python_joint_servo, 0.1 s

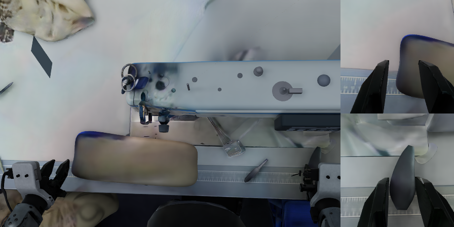R joints 21 -4 -19 -54 -4 63 34, 165 -232 36, 69 1 -72, 1 -100 -1, 27. L joints 60 61 35 -14 -77 8 -23, 145 342 65, 75 -11 -65, 4 -98 21, 33. Camera 152 3 861, 15 11 -98, 5 -99 -10
right.servo_j([0.364, -0.068, -0.340, -0.937, -0.062, 1.101, 0.592])
right.gripper.move(0.027)
left.servo_j([1.054, 1.067, 0.608, -0.245, -1.337, 0.136, -0.403])
left.gripper.move(0.033)

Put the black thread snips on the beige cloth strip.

right.servo_j([0.372, -0.064, -0.345, -0.928, -0.055, 1.055, 0.595])
right.gripper.move(0.020)
